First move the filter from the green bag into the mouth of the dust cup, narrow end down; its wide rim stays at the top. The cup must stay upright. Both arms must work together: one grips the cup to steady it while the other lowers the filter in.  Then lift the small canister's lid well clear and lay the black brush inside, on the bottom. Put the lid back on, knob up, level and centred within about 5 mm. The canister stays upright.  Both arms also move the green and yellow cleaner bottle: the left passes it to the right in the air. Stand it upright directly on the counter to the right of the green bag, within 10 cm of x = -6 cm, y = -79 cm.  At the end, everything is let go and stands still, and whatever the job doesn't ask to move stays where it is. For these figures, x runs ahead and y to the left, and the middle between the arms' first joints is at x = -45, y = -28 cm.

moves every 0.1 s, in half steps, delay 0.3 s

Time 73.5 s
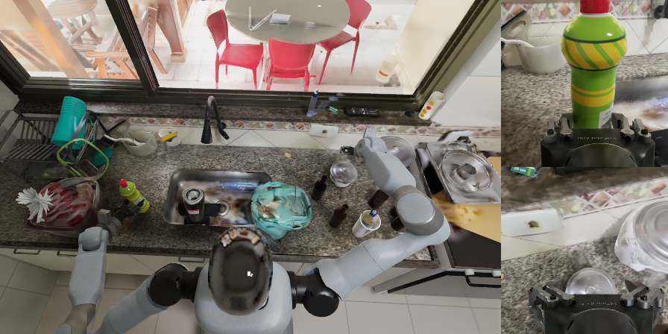C558 R622767433515585550595501470101e614670310 L362796390519551584597500478059e368744239

L510472503e496480497
L510472503e494476497
L512470502
L516464502
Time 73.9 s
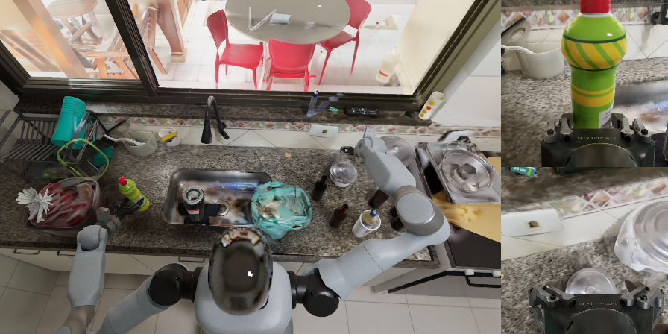C558 R622767433515585550595501470101e614670310 L364790390520551584597499478059e368743238

L516464502
L514464502e495476495
L516464502e493468495
L516464502
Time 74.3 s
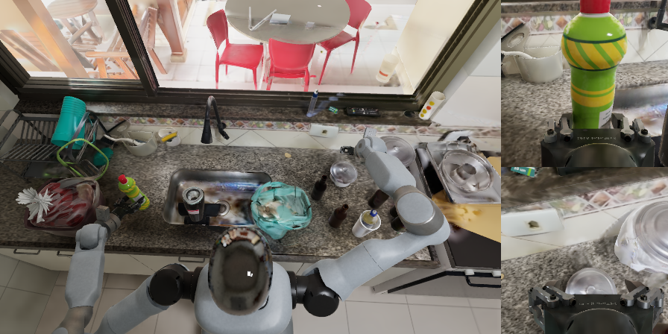C558 R622767433515585550595501470101e614670310 L366786390520551584597499477059e367740238

L514472502
L512472502
L514470500e496472497
L514464502e494462497
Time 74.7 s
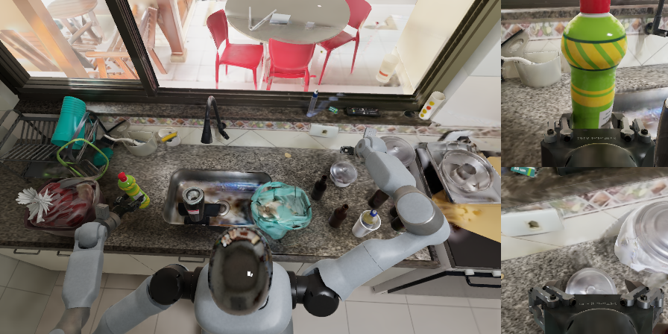C558 R622767433515585550595501470101e614670310 L368780390520551584597499477059e367736237

L516464502
L516464502
L516464502
L514466500e496466497
